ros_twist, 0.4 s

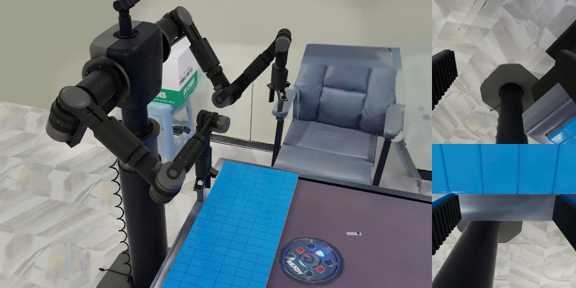R 330 -119 68, 0 0 -100, 4 -100 0, 74. L 455 427 172, -5 2 -100, 65 -76 -4, 75. Camera 872 -1473 1293, -28 78 -56, 94 34 0

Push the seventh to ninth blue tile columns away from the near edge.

right_twist: {linear: {x: -0.014, y: 0.001, z: -0.007}, angular: {x: -0.02, y: 0.01, z: -0.02}}
right_gripper: {position: 0.074}
left_twist: {linear: {x: 0.001, y: -0.002, z: 0.000}, angular: {x: 0.00, y: 0.00, z: 0.00}}
left_gripper: {position: 0.075}
